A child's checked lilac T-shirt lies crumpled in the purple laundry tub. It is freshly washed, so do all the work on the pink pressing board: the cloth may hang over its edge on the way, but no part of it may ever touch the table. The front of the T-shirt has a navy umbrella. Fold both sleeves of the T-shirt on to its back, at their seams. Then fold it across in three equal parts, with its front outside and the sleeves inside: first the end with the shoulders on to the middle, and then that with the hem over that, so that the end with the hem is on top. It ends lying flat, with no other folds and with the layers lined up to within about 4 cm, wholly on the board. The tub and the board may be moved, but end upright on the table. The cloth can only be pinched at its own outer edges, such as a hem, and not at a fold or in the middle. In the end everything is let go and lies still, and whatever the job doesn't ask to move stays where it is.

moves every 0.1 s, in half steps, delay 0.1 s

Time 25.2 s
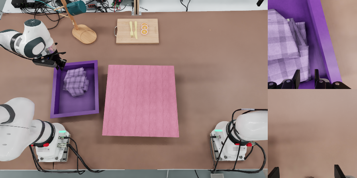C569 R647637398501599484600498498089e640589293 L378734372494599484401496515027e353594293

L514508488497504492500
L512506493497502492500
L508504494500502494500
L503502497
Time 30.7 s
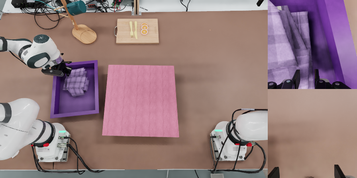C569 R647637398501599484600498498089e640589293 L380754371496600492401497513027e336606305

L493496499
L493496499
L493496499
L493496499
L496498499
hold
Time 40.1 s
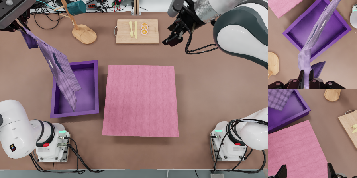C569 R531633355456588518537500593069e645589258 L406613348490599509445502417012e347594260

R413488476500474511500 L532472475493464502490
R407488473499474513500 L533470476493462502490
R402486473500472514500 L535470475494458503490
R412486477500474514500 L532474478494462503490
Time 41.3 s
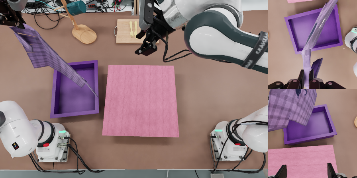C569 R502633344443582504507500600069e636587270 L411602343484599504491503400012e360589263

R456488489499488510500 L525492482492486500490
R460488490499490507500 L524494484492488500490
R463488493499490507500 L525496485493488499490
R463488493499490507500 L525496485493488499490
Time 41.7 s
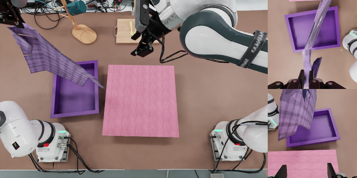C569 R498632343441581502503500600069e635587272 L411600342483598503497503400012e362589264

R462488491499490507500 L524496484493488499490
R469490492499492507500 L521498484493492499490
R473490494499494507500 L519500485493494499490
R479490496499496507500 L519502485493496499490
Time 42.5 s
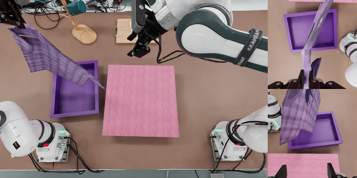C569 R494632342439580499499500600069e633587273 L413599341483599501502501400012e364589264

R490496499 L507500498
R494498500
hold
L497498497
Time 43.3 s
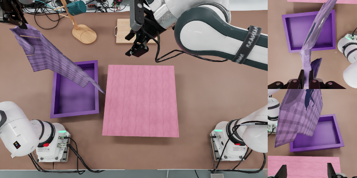C569 R493631342438579498498501600069e632587274 L415599341483598499503500400012e366588265

hold
hold
hold
hold
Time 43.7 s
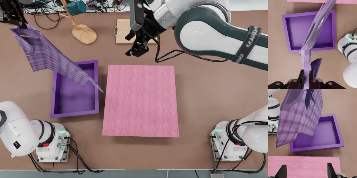C569 R493631342438579498498501600069e632587274 L415599341483598499503500400012e366588265

hold
hold
hold
hold
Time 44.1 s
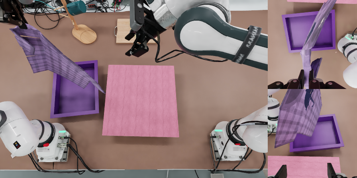C569 R493631342438579498498501600069e632587274 L415599341483598499503500400012e366588265

hold
hold
hold
hold
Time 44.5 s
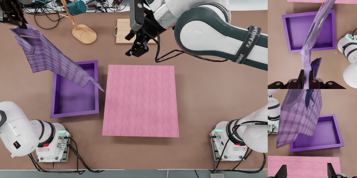C569 R493631342438579498498501600069e632587274 L415599341483598499503500400012e365588265

hold
hold
hold
hold
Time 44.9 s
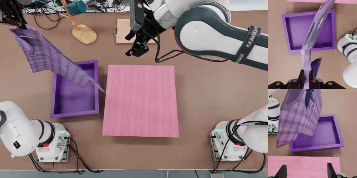C569 R493631342438579498498501600069e632587274 L414599340483598499503500400012e365588265

hold
hold
hold
hold
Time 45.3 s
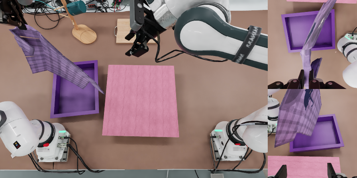C569 R493631342438579498498501600069e632587274 L414600340482598499503500400012e365588265

hold
hold
hold
hold
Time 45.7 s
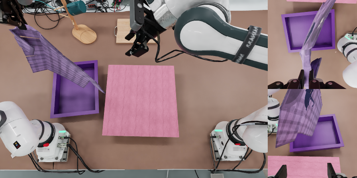C569 R493631342438579498498501600069e632587274 L414600340483598499503500400012e365588265

hold
hold
hold
hold
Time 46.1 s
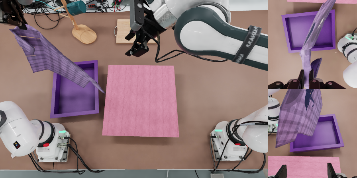C569 R493631342438579498498501600069e632587274 L414600340483598499503500400012e365588265

hold
hold
hold
hold
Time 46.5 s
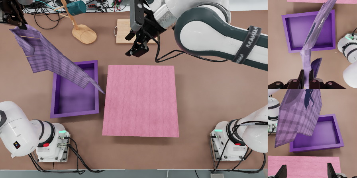C569 R493631342438579498498501600069e632587274 L414600340483599499503500400012e365588265

hold
hold
hold
hold
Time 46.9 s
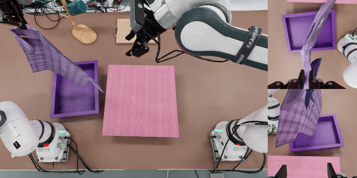C569 R493631341438579498498501600069e633587274 L414600340483599499503500400012e365588265

hold
hold
hold
hold
hold
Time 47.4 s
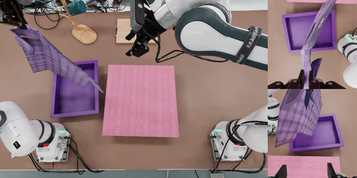C569 R493631342438579498498501600069e633587274 L414600340483599499503500400012e365588265

hold
hold
hold
hold
hold
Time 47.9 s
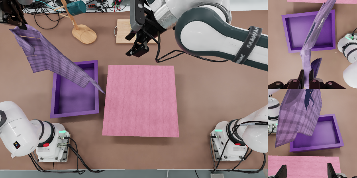C569 R493631342438579498498501600069e633587274 L414600340483599499503500400012e365588265

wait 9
R487514479503514506500
R472530457505526513500
R474532454505526513500
R478542438506530514500
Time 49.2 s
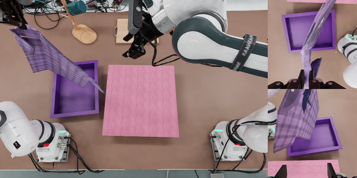C569 R489633340435576503504500600069e633587272 L414600340483599499503500400012e365588265

R481542438506534514500
R490532452505528513500
R486536448507530512500
R484536450509534514500
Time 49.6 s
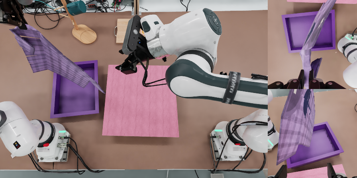C569 R484639331430570514519499598069e634588267 L414600340483599499503500400012e365588265

R487528461509530511500
R482532452509530511500
R479532450509534514500
R483520462509530511500
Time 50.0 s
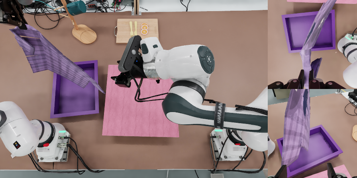C569 R480645323428564527534499594069e632588261 L414600340483599499503500400012e365588265

R480526454509532514500
R479524453512536517500
R482512464512530514500
R479518461515534514500
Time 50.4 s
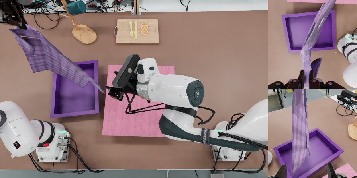C569 R475651315429559538548501588069e626592252 L414600340483599499503500400012e365588265

R475514463517538516500
R476500470517532516500
R467496485517526514492
R460488498515518514491
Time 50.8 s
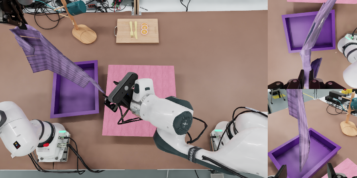C569 R473660310433555550560501580069e619600236 L414600340483599499503500400012e365588265

R455478501510512512492
R452472504506506511488
R451464503505502513489
R453460500503500511490
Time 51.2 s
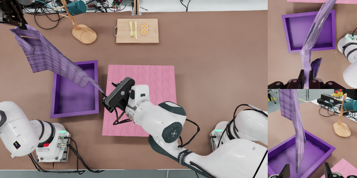C569 R470665313436553556565498576055e612606230 L414600340483599499503500400012e365588265

R456460494503500511500
R457460490503500511500
R457460487503498511500
R457460487503498511500
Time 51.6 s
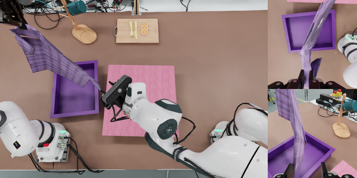C569 R468667316437552557566498575050e608607231 L414600340483599499503500400012e365588265

R459458489503498511500
R461454486503498511500
R465452481503498511500
R467450477503498511500
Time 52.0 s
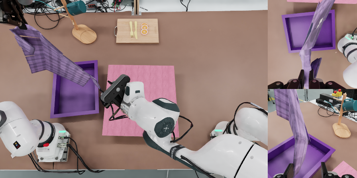C569 R466668317437552557566498575050e606608232 L414600340483599499503500400012e365588265

R468450476503498511500
R470450477503498511500
R470448477503498511500
R474456481502498510500
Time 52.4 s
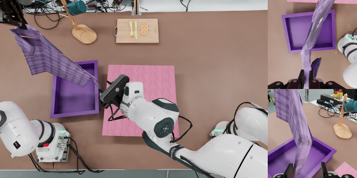C569 R465666316435552556565499576050e606608232 L414600340483599499503500400012e365588265

R486468489503500506500
R496482499
R504492504
R507498507
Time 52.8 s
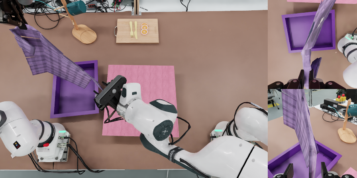C569 R462662313433549556564501577050e606608231 L414600340483599499503500400012e365588265

R507500504
R507502501
R506504500
R504506498
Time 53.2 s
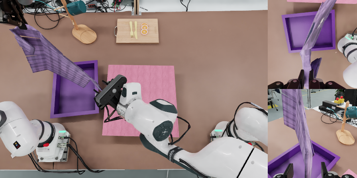C569 R462661314433548557565500576050e606609230 L414600340483599499503500400012e365588265

R504506498
R503504497
R503504497
R503504497
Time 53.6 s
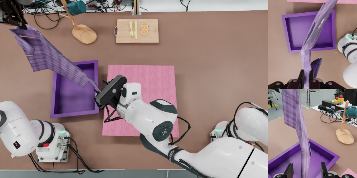C569 R462661314434548557565499576050e606609230 L414600340483599499503500400012e365588265

R503504500
hold
hold
hold
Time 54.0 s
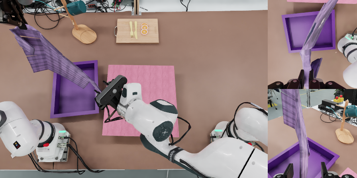C569 R463662314434549557565499576050e606609230 L414600340483599499503500400012e365588265

hold
hold
hold
R499498499499498501460
